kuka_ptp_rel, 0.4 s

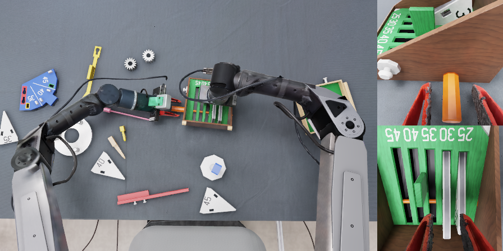R joints 28 163 -88 -12 -87 84, 452 -75 96, -3 1 -100, -14 -99 -1, 23. L joints -10 152 -108 -46 43 92, 448 51 32, -11 -86 -49, -99 13 0, 39. Camera 279 0 995, 11 1 -99, -2 -100 -1

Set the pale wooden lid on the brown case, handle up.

R: GRIP(23.6)
L: PTP_REL {A1 -0.58, A2 -1.28, A3 0.69, A4 -0.51, A5 0.71, A6 0.16}
L: GRIP(39.4)
